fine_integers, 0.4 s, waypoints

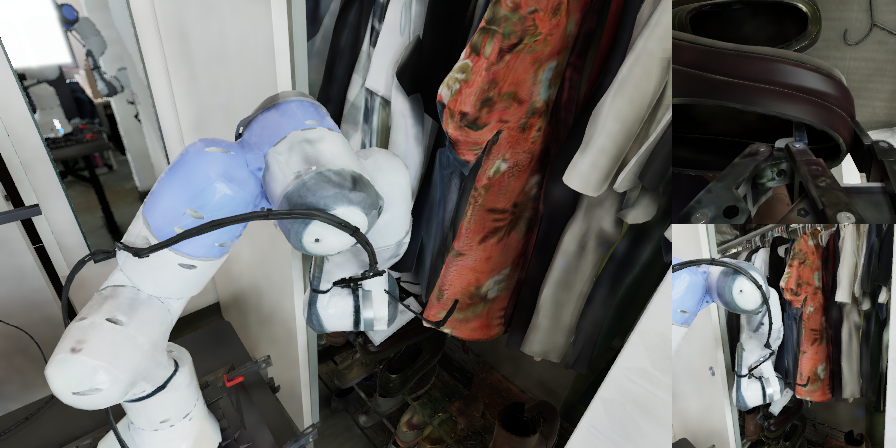R 473 45 -47, 15 13 -98, -99 -3 -16, 32. Camera 8 -481 737, 48 69 -54, 82 -57 0
47329,4515,-4659,-21244,20342,-321,3232

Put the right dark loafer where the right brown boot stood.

49374,10533,-5374,-22606,19225,-588,1
